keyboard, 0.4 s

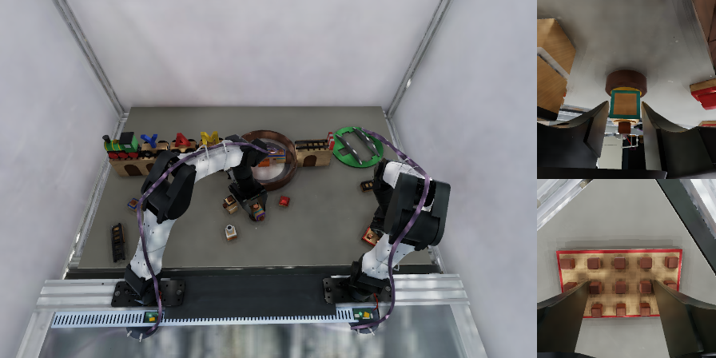R 407 867 379, 49 79 -37, -59 -1 -81, 83. L -29 863 435, 14 96 -23, 84 0 54, 40. Camera 902, 1 84 54, 100 -2 0

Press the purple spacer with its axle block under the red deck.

R> x44 L> x40
